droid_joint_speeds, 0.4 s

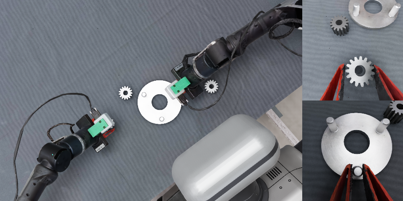R joints 6 137 -55 -34 -45 -6, 305 -63 26, 2 65 -76, 100 -2 2, 14. L joints -13 126 -65 2 42 40, 353 165 44, -1 -64 -77, -100 2 0, 42. Camera 265 63 1344, 5 -4 -100, -62 -79 0

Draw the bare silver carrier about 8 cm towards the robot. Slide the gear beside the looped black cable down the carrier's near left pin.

[-0.05, -0.02, 0.09, -0.12, -0.04, 0.10, 1.00, -0.07, -0.04, 0.13, 0.04, 0.04, -0.14, 0.69]
